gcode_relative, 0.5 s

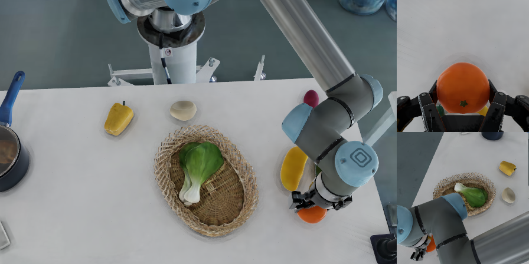R 469 637 50, 1 0 -100, 44 -90 1, 73. Camera 859 481 995, -44 -18 -88, -42 91 2

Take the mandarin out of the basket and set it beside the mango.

G91 G1 X0.2 Y0.1 Z-14.5 A0.0 B0.0 C0.0 S32.9
